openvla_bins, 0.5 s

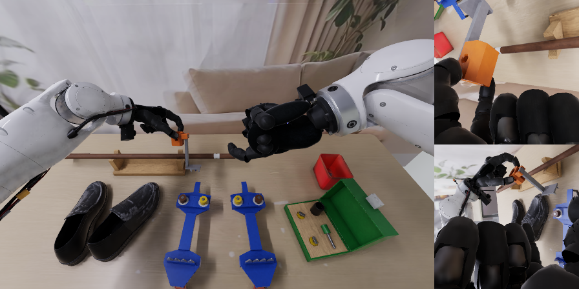R 62 -17 398, -27 16 95, 93 -21 30, 47, tips -25 -120 204, -3 -183 210, -4 -124 120, -5 -129 104, 21 -117 96. L -123 -31 563, 83 56 7, 11 -28 96, 32, tips -19 136 204, 3 171 194, -4 128 108, 4 136 94, 15 128 80. Camera 622, -1 -70 -72

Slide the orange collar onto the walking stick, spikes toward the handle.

112 120 118 96 127 146 143 128 128 128 128 128 128 128 128 128 128 128 128 128 128 128 162 132 88 84 153 129 0 128 128 128 128 128 128 128 128 128 128 128 128 128 128 128
